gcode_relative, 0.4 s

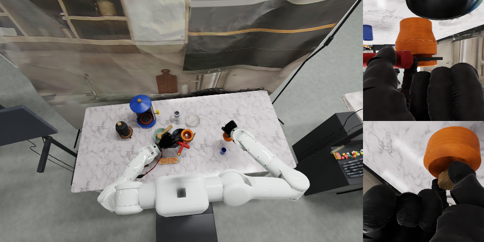R 401 -347 172, -7 9 -99, -100 -5 6, 20, tips 5 -145 197, -6 -162 186, -12 -132 120, 20 -127 119, 24 -145 107. L 379 -10 143, -13 -78 -61, 80 -44 40, 20, tips -9 141 207, -4 164 191, -15 134 118, 3 130 109, 11 131 104. Camera -125 -11 1367, 48 -2 -88, -9 -100 -3

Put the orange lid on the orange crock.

T1 G91 G1 X-0.5 Y10.2 Z3.6 A-1.6 B0.8 C0.7 S0.0
T2 G91 G1 X0.0 Y0.0 Z0.0 A0.0 B0.0 C0.0 S0.0
